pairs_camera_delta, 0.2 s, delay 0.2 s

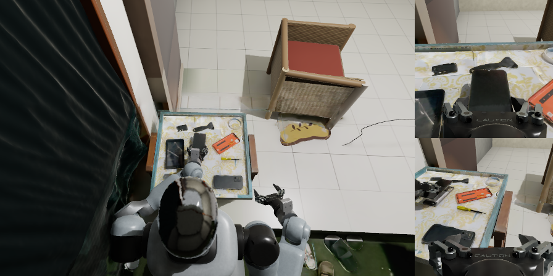R 277 240 1200, -22 -40 89, 97 -21 15, 101. L -52 43 1453, 7 -43 90, 100 7 -4, 76. Camera 1332, 0 -49 -87

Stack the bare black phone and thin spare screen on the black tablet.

L: position x=-47 y=+11 z=-7 rotation rx=-0.3 ry=-2.0 rz=-4.1 grip=-41
